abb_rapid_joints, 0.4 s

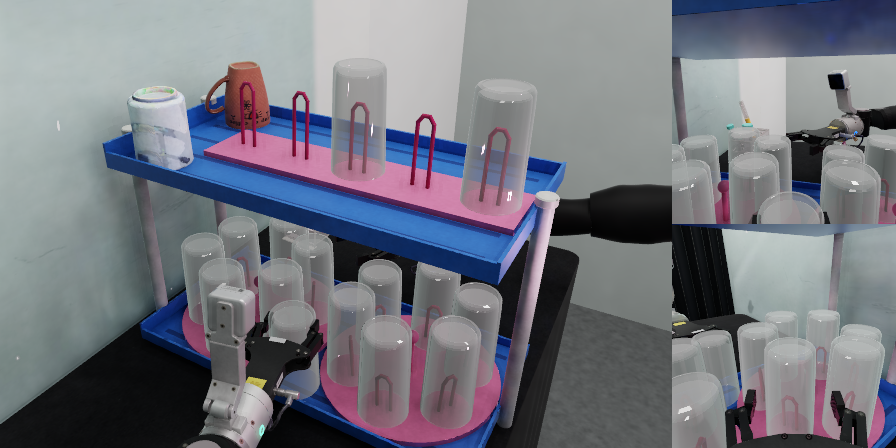R joints 22 31 -29 -69 39 -11 44, 553 -119 138, 59 81 0, 81 -59 0, 72. L joints -37 34 46 -50 -53 -18 -66, 532 78 128, 25 -97 0, -97 -25 0, 56. Camera 165 589 631, 44 -75 -49, -86 -50 0
T_ROB_R: MoveAbsJ [22.0,31.5,-29.0,-68.6,38.9,-11.1,44.2], vmax, fine, tool0;
T_ROB_R: g_MoveTo 71.6;
T_ROB_L: MoveAbsJ [-37.2,34.0,45.9,-50.4,-52.8,-18.2,-65.6], vmax, fine, tool0;
T_ROB_L: g_MoveTo 55.5;

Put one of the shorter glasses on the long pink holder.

T_ROB_L: MoveAbsJ [-37.1,35.9,45.5,-54.6,-53.0,-15.3,-63.9], vmax, fine, tool0;
T_ROB_L: g_MoveTo 43.0;
